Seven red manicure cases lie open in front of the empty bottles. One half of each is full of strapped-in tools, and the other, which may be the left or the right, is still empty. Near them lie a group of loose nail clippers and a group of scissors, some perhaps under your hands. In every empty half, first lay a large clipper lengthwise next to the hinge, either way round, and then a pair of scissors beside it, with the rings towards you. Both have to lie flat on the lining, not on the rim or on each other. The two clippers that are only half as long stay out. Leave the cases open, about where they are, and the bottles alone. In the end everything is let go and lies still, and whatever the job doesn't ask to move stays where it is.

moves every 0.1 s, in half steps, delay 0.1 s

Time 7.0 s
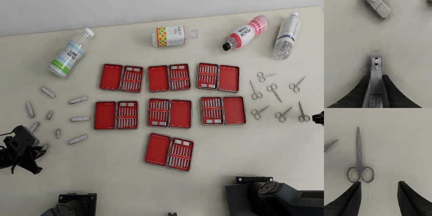C576 R639664281495598520599502511044 L384673250514598515576499436013

R493506508500500500481 L506476494
R491508509500500500489 L528462504498498500490
R491508507 L549448512498492500490
R489508509 L561444518498488502490
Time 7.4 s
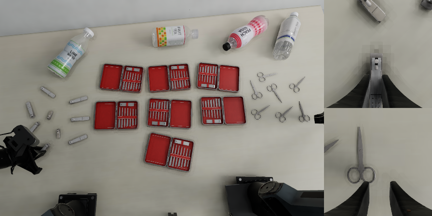C576 R638664281495598520599503511024 L387669251514598515577498436012

R489510509 L575454517498486502490
R489510509 L581464516498488500490
R489510509 L583470516498488500490
R489512507 L583474516498486500490
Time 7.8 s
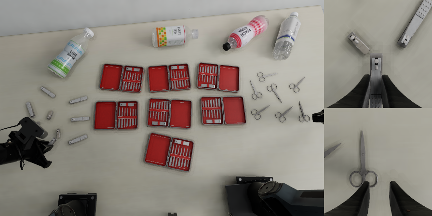C576 R637665282495598520599503511024 L399662256513598515581498441012

R489512507 L585478518498486502490
R487512507 L583482518498486502490
R487512509 L583484518500486502490
R489512509 L581484520500486502490
